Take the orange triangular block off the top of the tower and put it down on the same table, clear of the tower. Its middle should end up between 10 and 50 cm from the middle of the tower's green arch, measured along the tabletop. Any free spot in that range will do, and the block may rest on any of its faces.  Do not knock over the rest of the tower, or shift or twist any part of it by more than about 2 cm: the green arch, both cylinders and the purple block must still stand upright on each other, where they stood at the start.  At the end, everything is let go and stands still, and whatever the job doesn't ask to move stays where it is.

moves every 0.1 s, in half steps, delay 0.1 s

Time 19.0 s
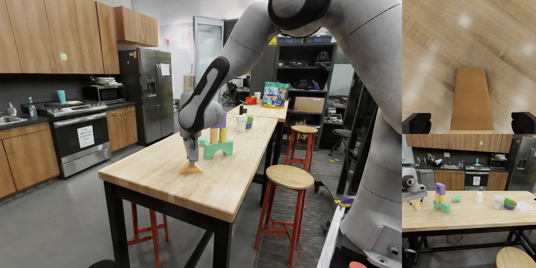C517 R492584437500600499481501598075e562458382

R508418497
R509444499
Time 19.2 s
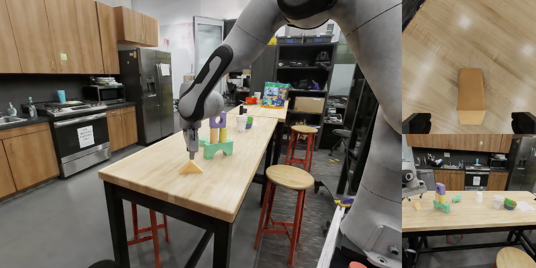C517 R492578436500600499481501598075e565455380

R507476500
R507496503
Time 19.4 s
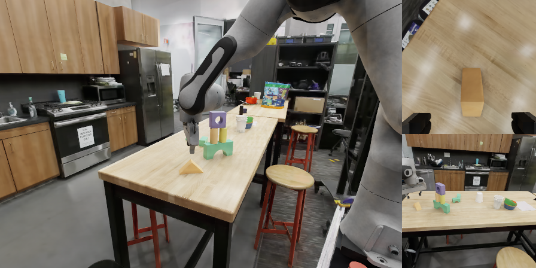C517 R492573436499600498481501598075e567452378

R505506504
R503508505
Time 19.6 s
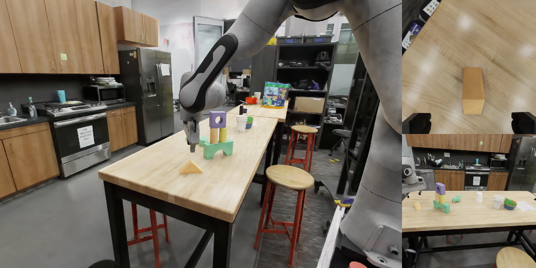C517 R493572436499600498481502598075e568451378

R502506506
R500506507
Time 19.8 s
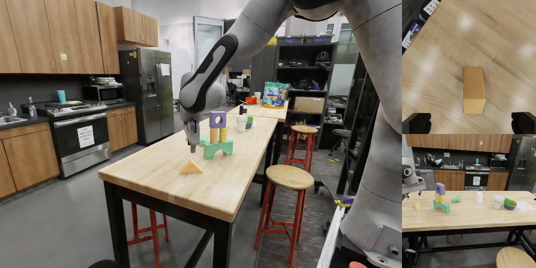C517 R493572435500600498481502598075e568451378

R500506507
R499506506
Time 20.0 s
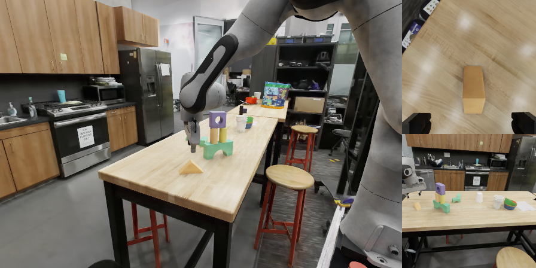C517 R493572436500600498481502598075e568451378

R498506504
R498506504
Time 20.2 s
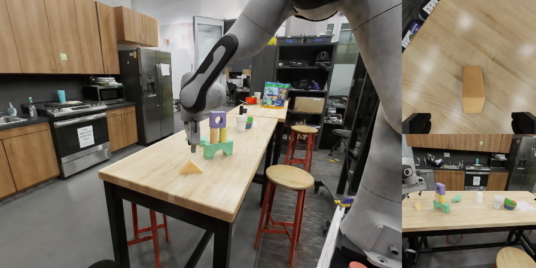C517 R493572436500600498481502598075e568451378

R498506504
R498504504
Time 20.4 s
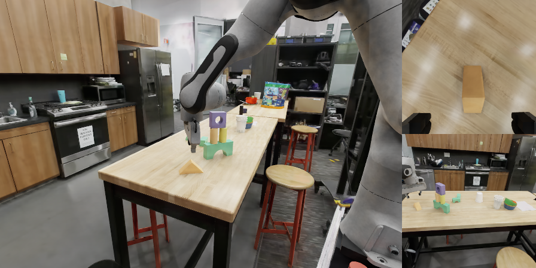C517 R493572436500600499481501598075e567451378

R498506504
R497506502
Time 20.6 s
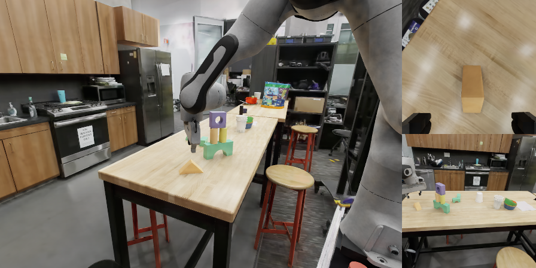C517 R493572436500600499481501598075e567451378

R497504502
hold
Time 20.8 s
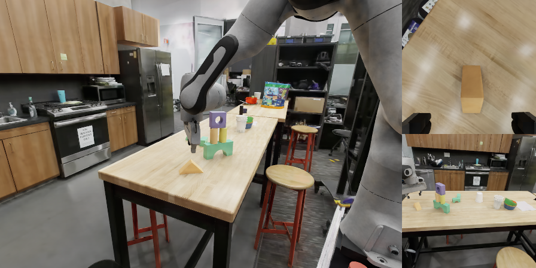C517 R493573436500600499481501598075e567451378

hold
hold
